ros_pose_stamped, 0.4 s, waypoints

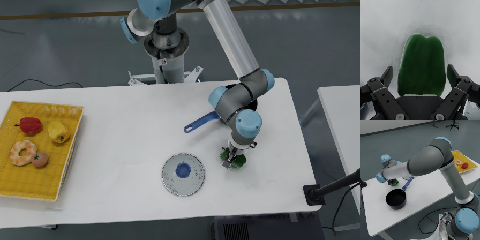R 443 556 31, 0 0 -100, 99 -12 0, 88. Camera 833 543 1022, -39 -22 -89, -46 89 -2
pose: {position: {x: 0.4434, y: 0.5557, z: 0.0305}, orientation: {x: -0.750, y: -0.661, z: -0.001, w: 0.000}}
gripper: {position: 0.0876}

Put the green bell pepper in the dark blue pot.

pose: {position: {x: 0.4435, y: 0.5558, z: 0.0330}, orientation: {x: -0.750, y: -0.661, z: -0.001, w: 0.000}}
gripper: {position: 0.0232}
